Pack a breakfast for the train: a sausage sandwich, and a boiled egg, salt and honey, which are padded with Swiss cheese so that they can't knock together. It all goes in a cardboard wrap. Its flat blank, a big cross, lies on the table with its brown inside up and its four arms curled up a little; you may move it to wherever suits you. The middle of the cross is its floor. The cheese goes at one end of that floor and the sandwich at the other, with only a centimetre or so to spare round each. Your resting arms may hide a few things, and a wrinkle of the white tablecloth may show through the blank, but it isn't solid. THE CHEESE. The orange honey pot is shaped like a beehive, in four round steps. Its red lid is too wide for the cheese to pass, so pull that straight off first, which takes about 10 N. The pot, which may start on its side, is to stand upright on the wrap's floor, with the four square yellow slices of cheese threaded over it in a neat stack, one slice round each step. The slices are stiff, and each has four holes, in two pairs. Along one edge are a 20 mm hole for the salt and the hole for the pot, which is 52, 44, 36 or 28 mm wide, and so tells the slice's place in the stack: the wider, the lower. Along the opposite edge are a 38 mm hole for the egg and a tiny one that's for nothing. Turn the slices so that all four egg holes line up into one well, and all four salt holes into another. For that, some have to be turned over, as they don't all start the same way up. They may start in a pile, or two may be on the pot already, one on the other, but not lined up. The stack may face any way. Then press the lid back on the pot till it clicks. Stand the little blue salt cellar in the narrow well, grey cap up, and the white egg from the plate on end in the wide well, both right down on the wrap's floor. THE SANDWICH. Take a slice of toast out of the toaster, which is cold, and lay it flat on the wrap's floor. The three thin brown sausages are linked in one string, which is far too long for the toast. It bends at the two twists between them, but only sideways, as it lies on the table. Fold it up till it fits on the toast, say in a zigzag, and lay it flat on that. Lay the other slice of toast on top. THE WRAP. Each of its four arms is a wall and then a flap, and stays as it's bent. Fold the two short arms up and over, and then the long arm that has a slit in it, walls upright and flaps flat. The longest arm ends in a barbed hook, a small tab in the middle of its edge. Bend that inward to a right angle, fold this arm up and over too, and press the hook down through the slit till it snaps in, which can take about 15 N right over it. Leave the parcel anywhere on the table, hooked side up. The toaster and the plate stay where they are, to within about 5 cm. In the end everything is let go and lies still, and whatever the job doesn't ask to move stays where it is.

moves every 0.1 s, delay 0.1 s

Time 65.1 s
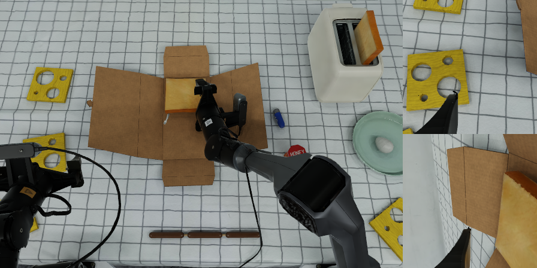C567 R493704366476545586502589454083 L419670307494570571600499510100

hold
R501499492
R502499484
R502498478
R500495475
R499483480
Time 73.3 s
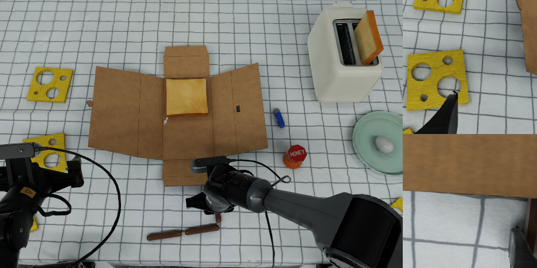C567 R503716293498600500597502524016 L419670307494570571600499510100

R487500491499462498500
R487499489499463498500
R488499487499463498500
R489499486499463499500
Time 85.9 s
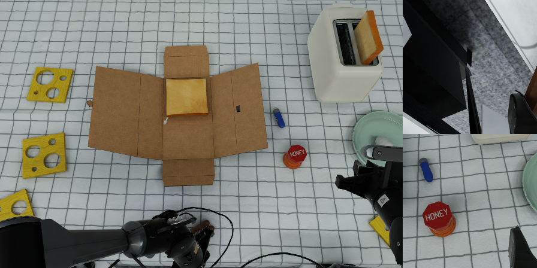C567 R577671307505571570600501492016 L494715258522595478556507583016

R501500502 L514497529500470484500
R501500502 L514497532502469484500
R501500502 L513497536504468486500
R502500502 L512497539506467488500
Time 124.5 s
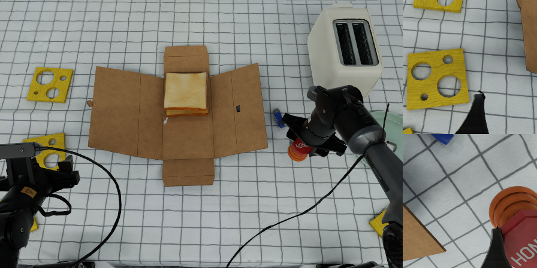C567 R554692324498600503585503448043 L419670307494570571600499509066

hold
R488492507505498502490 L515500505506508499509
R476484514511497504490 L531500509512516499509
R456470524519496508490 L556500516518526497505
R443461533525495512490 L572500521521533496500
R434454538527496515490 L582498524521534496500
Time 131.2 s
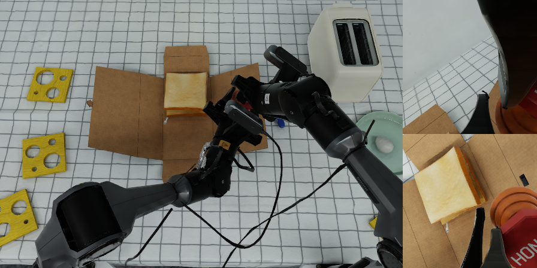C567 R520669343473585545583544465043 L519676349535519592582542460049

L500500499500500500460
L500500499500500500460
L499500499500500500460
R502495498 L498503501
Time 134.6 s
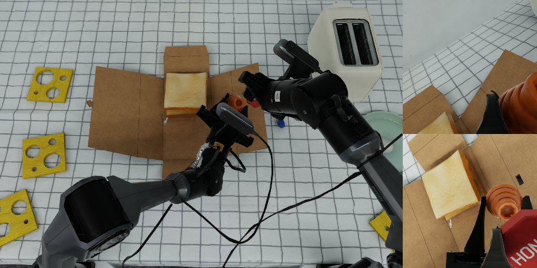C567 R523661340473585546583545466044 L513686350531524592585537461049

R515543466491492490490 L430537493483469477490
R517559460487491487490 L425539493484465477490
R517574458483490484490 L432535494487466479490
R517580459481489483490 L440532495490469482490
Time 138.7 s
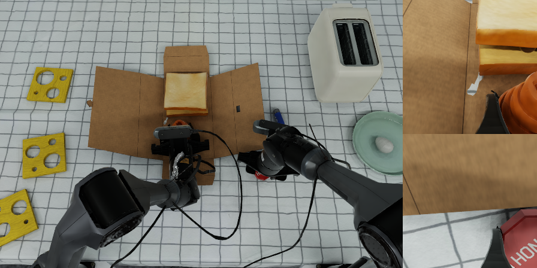C567 R533713315497600506598504478044 L480713347492544589600499509048

R501502500499500499523 L500500500500500500525
R501501500500500499519 L500500500500500500521
L502498500
L503498500
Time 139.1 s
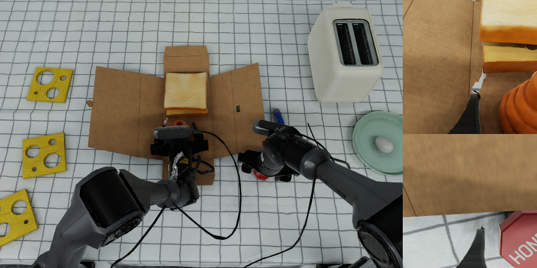C567 R533714315498600505598503478065 L479714347491544589600500510072

L502498500
L502498500
R500487499 L503489492
R500475499 L503479484
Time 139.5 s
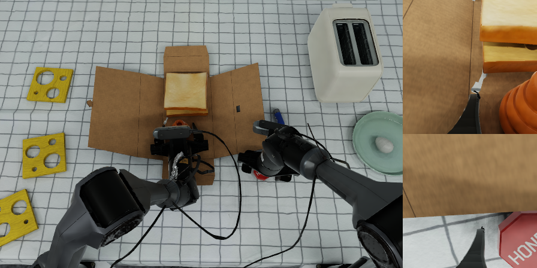C567 R533714315498600505598503478065 L479714347491544589600500510072

R509463497503498502500 L501468479500501499500
R519457495505496503500 L498461478499501497500
R538454491513493504500 L480455492497504490500
R555453488519491505500 L464453505494507483500
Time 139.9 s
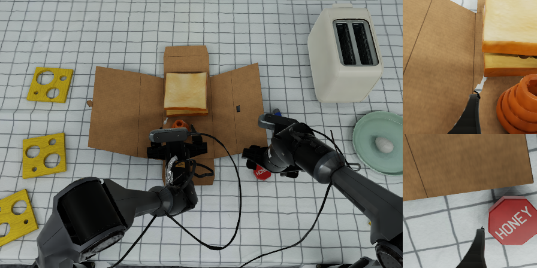C567 R536702315495599511598507481065 L478704341493545589600497509072

R565452486527492503500 L448453517493508481500
R567451488532493500500 L441452522494508481500
R565450490536496495500 L437458524493508487500
R564449491537499490500 L434464524492507492500
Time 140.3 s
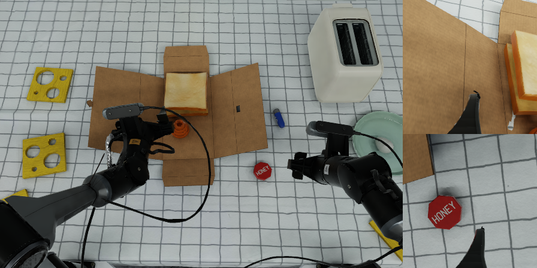C567 R561684310493590543599512492065 L456688349508553585597475506072

R553457492531501488500 L431475525488508499500
R543464494525502487500 L429481527484508503500
R524477497515501491500 L427494527479511508500
R510489499507500496500 L427507527473512511500
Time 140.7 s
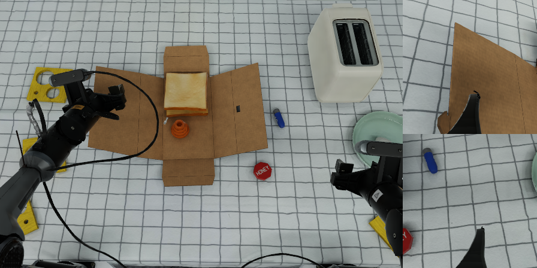C567 R576672307504574567600502492065 L435682357513563576596473507072

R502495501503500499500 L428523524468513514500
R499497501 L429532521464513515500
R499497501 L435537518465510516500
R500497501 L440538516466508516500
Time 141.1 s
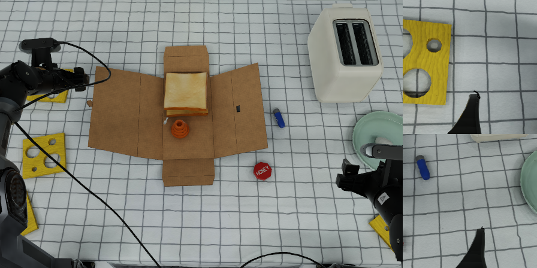C567 R577671307506572569600500492065 L408692368509589544600491498072

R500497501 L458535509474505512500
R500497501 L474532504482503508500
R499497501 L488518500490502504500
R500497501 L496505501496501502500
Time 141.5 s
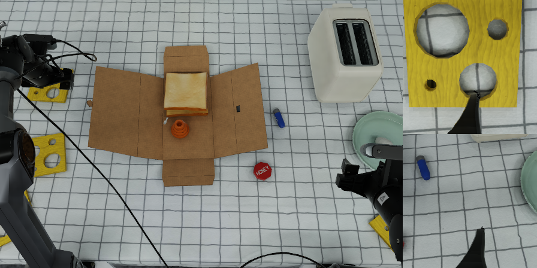C567 R577671307506572569600500492065 L397705370500598520600501495072

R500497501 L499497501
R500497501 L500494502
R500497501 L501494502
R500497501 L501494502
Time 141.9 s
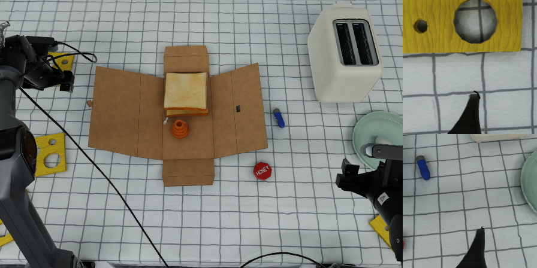C567 R577671307506572569600500492065 L396705370500598519600501495072

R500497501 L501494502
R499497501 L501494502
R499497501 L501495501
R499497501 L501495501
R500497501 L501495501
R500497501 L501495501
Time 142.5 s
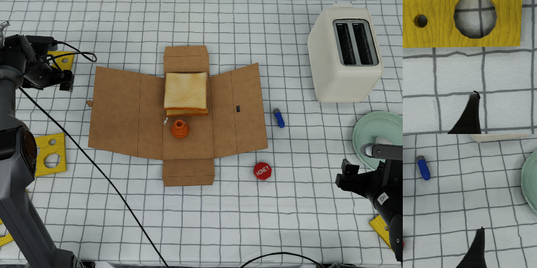C567 R577671307506572569600500492065 L396705371500598520600501495072

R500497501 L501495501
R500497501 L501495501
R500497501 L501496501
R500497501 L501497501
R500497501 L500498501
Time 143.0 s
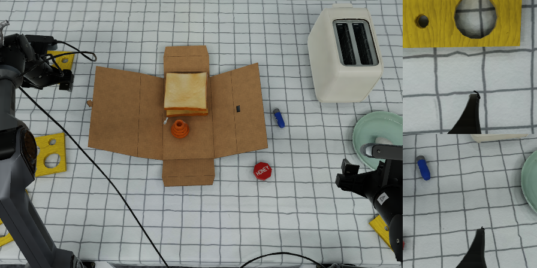C567 R577671307506572569600500492065 L396704371500598519600501495072

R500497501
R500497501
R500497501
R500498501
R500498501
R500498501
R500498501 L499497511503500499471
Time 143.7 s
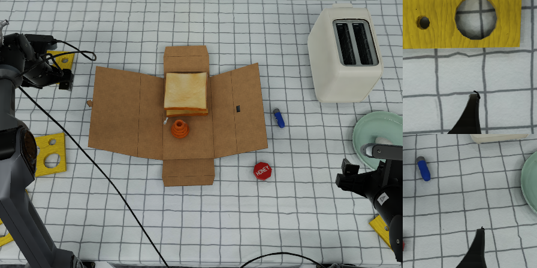C567 R577671307506572569600500492065 L396704371500598520600501495072

L498494522506500499471
L497491536509499499483
L497490544511499499500
L499500535508499498500
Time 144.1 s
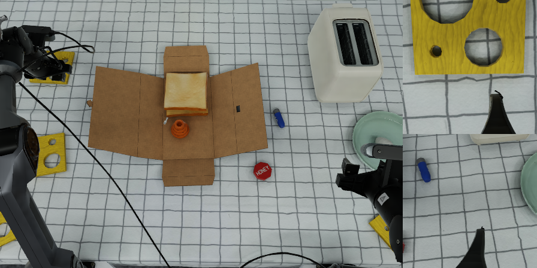C567 R577671307506571570600500492065 L394701379499596527600503495043

L501511523504499498500
L503513511
L503509506
L504502504
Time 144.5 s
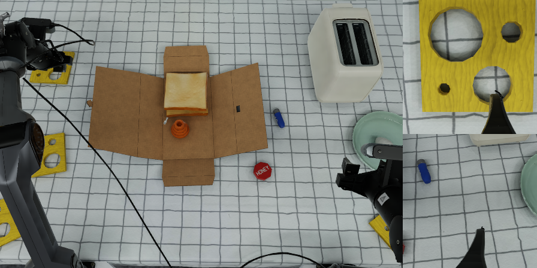C567 R577670307506571570600500492065 L393704386499595530600503496043

L504499503
L504500503
L504500503
L504499503
L504500503
L504500503
L504500503
L504499503
L504499503
L504500503
L504500502
L504500502
L504511503499500498500
L504522503497500498500
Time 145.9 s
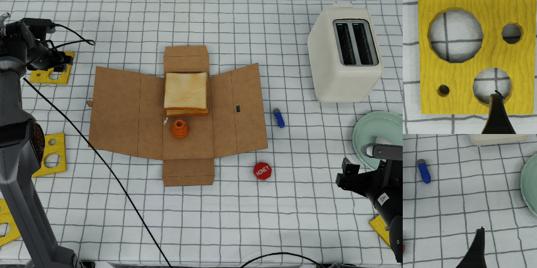C567 R577670307506571570600500492065 L393704386499595530600502496043

L504527503496500498500
L505527502496500498500
L505522501
L504517501
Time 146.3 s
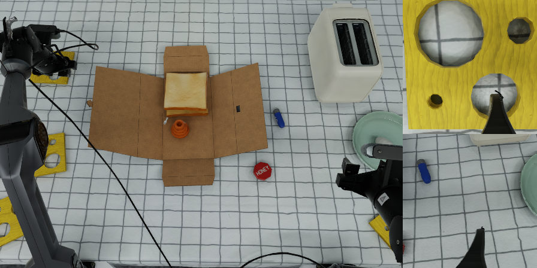C567 R577670307506571570600500492065 L394712386500596526600501496043

L503510502
L503507502
L503505501
L503504501
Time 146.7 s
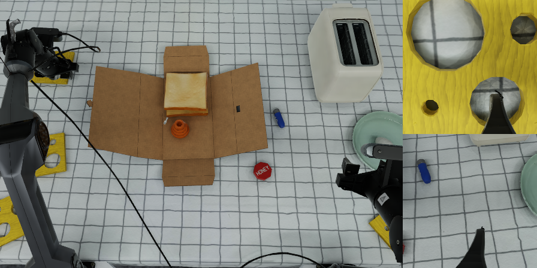C567 R577670307506571570600500492065 L394714387500597526600501496043

L503504500
L503504500
L503504500
L503503501
L503503501
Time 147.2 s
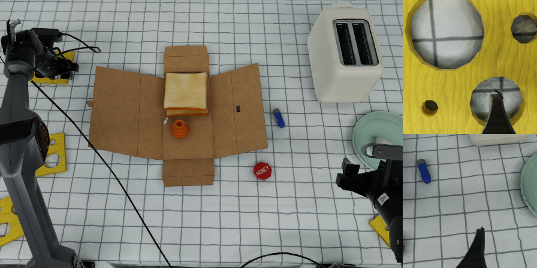C567 R577670307506571570600500492065 L394715387500597526600501496043

L503503501
L503503501
L503502501
L503502501
L503503501
L503503500
L503502500
L503502500
L503501501
L503501501
L503501501
L502501501
L502501501
L502501501
L502501501
L502501501
L502501501
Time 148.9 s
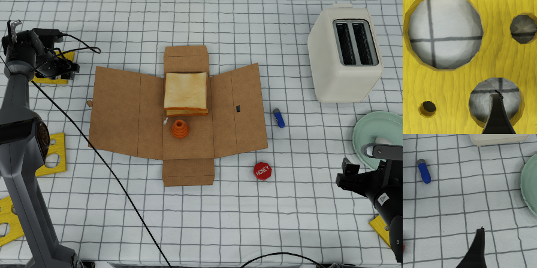C567 R577670307506571570600500492065 L394715386501597526600501496043

hold
hold
hold
L501500501501500500460
L501500500500500500460
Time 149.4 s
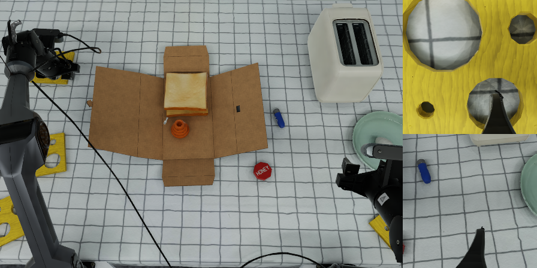C567 R577670307506571570600500492065 L394715387501597526600500496036

L501500500500500500472
L500500499500500500479
L501500499500500500479
L501500499500500500479
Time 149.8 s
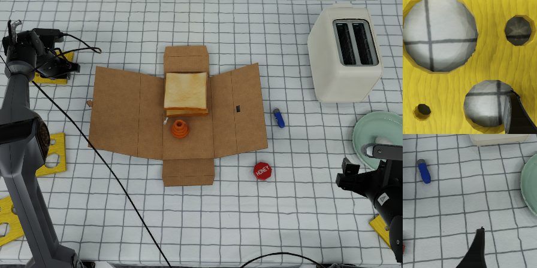C567 R577670307506571570600500492065 L394715387501596526600500496022

L501487499502500500490
L501473499504500500490
L500461499505500501490
L500451500507500501490
L499463499505500501490
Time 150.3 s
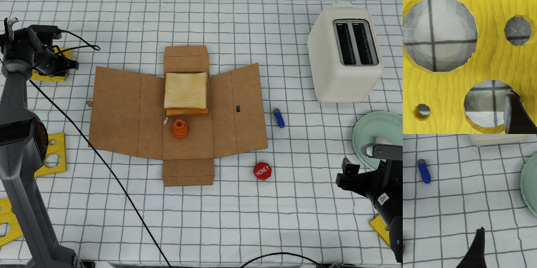C567 R577670307506571570600500492065 L395708387500595530600501496022

L499477499503500501490
L498488498
L499492498
L498492498
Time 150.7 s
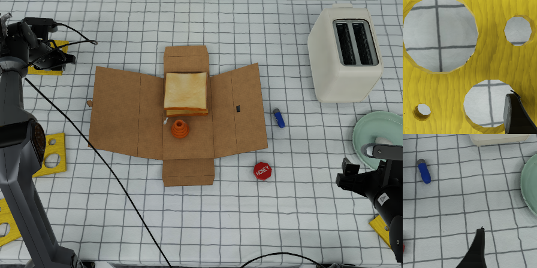C567 R577670307506571570600500492065 L395704387500595532600501496022

L498492498
L498492498
L499492498
L498492498
L499493499
L499495499
L498495499
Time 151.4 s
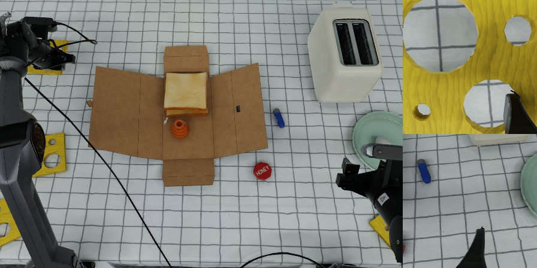C567 R577670307506571570600500492065 L395703387500595532600501496022

L498494499
L498495499
L499495499
L498494499
L498494499
L498494499
L498495499
L498494499
L499495499
L499497499
L499497500
L499497499
L499497499
L499497500
L499497500
L499497499
L498497500
L498497500
L498497500
L510491494500498500490
L520485488499497499490
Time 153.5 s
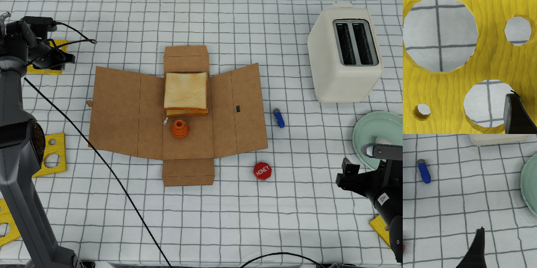C567 R577670307506571570600500492065 L395702386500595532600501496022

L539476479498495498490
L553471473498495499490
L563470467498494499490
L567471464498494499490
